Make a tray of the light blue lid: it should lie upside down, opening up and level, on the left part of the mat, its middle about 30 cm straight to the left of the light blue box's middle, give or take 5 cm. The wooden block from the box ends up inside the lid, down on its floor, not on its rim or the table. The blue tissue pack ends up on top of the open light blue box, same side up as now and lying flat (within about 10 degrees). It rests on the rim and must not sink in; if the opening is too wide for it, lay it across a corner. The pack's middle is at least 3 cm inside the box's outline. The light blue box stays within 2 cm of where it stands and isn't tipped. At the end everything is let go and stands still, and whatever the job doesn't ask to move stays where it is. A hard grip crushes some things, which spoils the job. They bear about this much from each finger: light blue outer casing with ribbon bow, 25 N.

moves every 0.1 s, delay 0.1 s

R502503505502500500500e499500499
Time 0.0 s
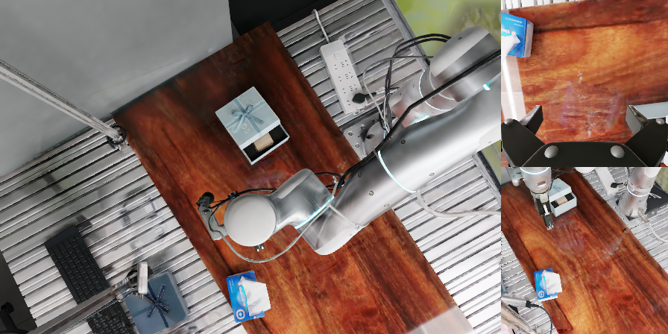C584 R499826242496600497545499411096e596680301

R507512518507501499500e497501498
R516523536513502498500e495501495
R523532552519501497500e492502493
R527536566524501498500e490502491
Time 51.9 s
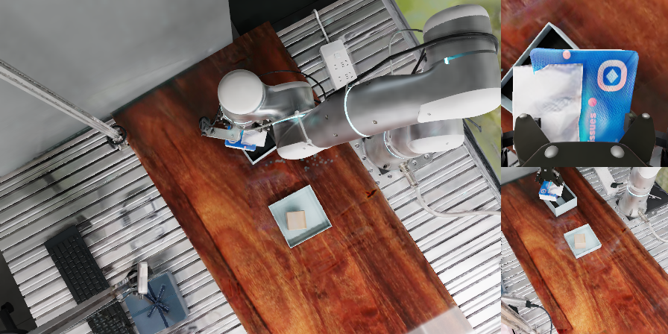C584 R497850314498600500599502483081e587682309

R503511500
R503508500
R501506500
R501506500
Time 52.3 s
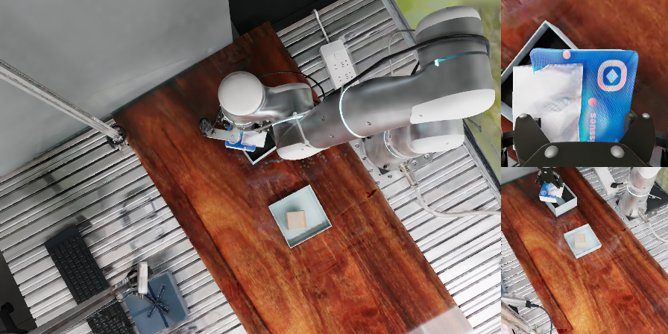C584 R497854314499600500599501483081e584683309

R501505501
R501503500499500499515
R501501500499500499515
R499500500500500500515
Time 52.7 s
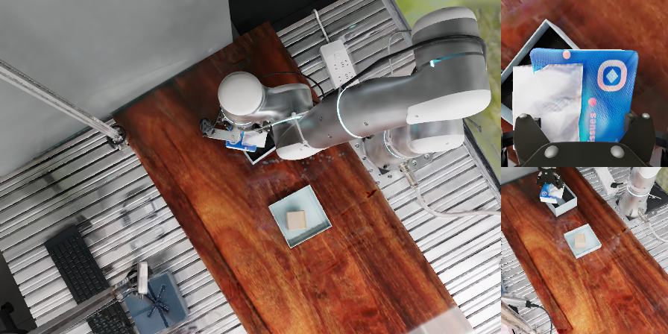C584 R498855314500600499599500483089e583683309

R498500500500500500507
hold
hold
hold
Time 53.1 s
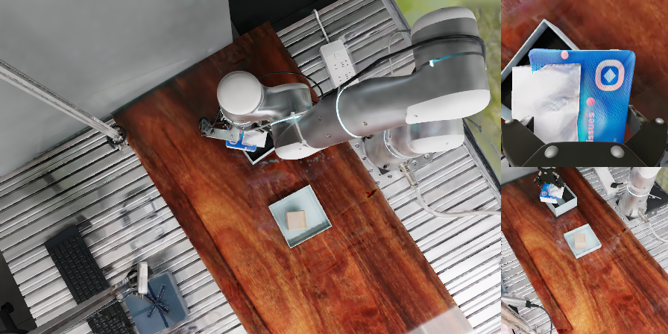C584 R497855314500600499599500483096e583683309

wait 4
R500494500
R500488500
R498483499
R496482499
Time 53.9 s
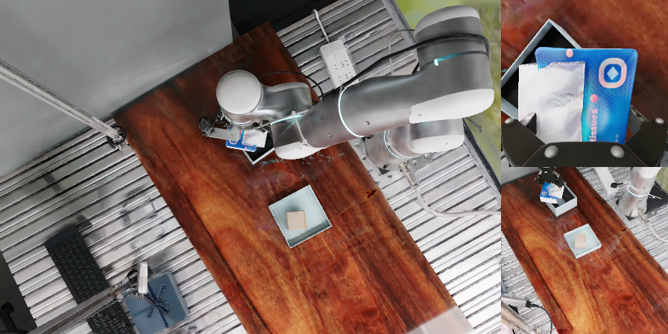C584 R498852314501600500599499483096e586682309

R497482500
R497482500
R497482500
R497486499
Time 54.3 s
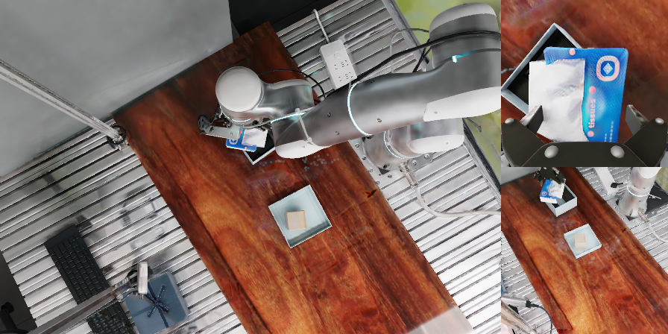C584 R498846314501600500599499483096e591681310

R497492500
R498496500
hold
hold
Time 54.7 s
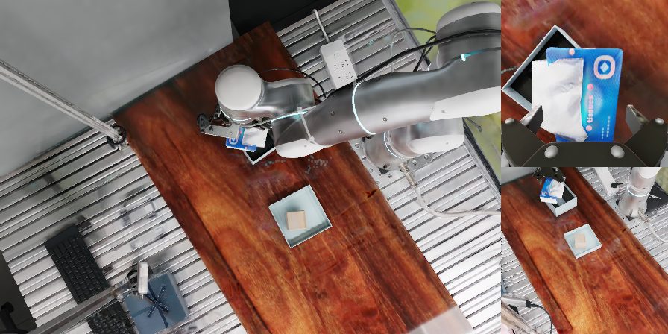C584 R498844314500600499599500483096e594680310

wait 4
R503495511e507499502
R513482540501500500500e524496505
R528468573e545494507
R544459593501503501500e561494506
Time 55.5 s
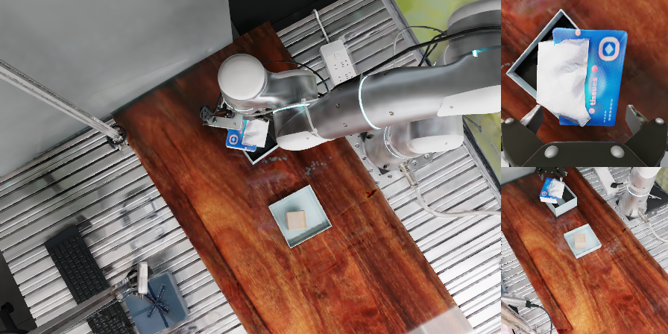C584 R503837327501600500599499486096e602679311

R556459590500504501500e565497500
R555466568e557500496
R539479541499503501500e539501497
R520492517e517501499
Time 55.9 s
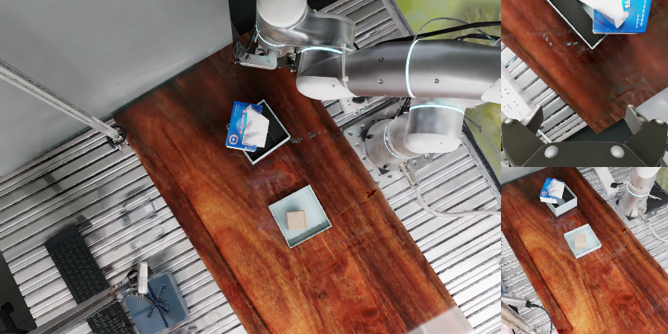C584 R523824356500600500599500484096e621678311

R506499503
R502501500
R501502500
R501502500
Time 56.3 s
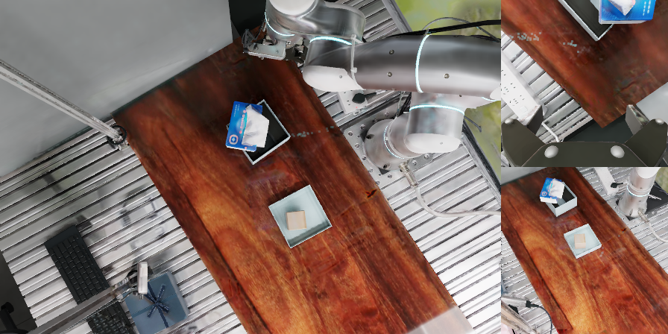C584 R524823356500600500599500483096e624679311

R501501500
R501501500
hold
hold
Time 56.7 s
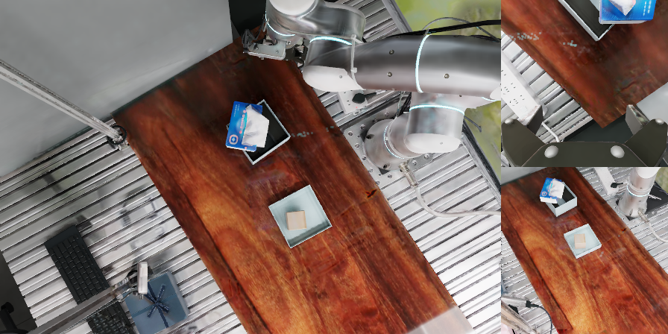C584 R524823356500600500599500483096e624679311

hold
hold
hold
hold
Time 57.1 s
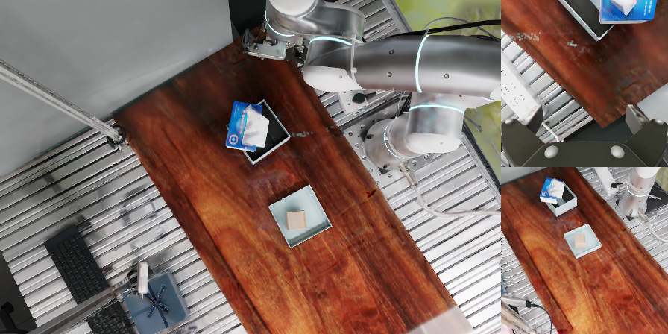C584 R524824356500600500599500483096e624679311

hold
hold
hold
hold
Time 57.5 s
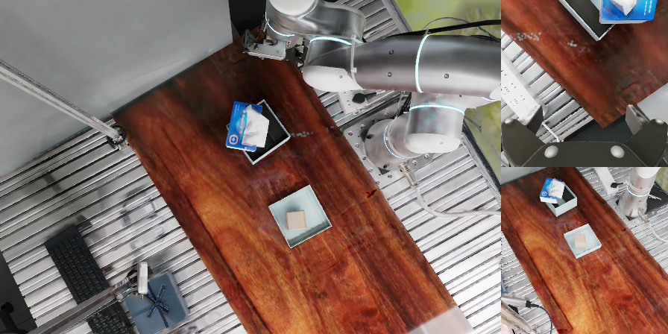C584 R524824356500600500599500483096e624679311

done
